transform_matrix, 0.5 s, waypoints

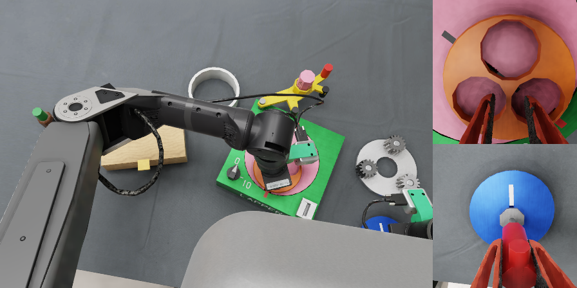R 237 -281 84, 0 -1 -100, 17 -99 1, 22. L 356 -18 67, 5 -16 -99, -94 -34 1, 24. Camera 160 73 787, 31 4 -95, 13 -99 0
right matrix: 0.986 0.167 -0.001 0.237 0.167 -0.986 -0.007 -0.281 -0.002 0.006 -1.000 0.084; gripper: 0.022
left matrix: 0.333 -0.942 0.050 0.356 -0.928 -0.337 -0.159 -0.018 0.167 0.007 -0.986 0.067; gripper: 0.024

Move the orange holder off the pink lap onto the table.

right matrix: 0.986 0.169 0.001 0.238 0.169 -0.986 -0.007 -0.281 0.000 0.007 -1.000 0.085; gripper: 0.010
left matrix: 0.334 -0.941 0.059 0.358 -0.927 -0.339 -0.159 -0.021 0.170 -0.002 -0.985 0.067; gripper: 0.000
